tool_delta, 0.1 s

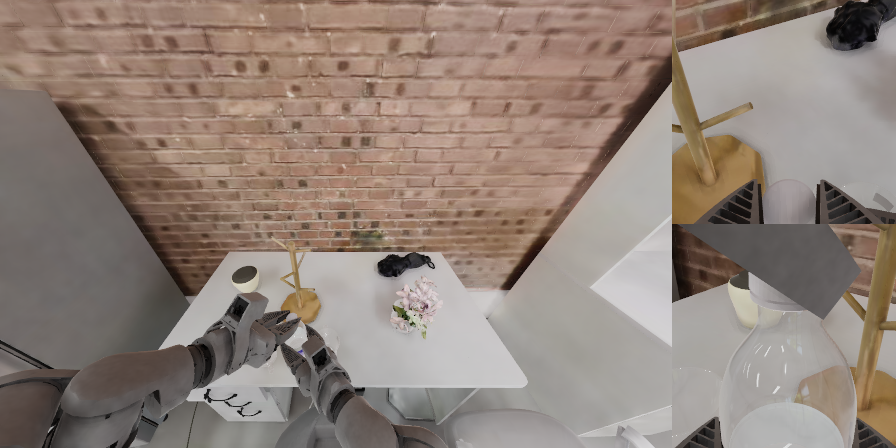R -122 591 290, -55 42 72, 79 0 61, 70. L -121 489 288, 38 64 67, 87 0 -49, 30. Base. Camera 721, 0 54 84, 100 0 0

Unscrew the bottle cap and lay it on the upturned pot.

R500498499500500500459 L503500498500500500470 B500500500
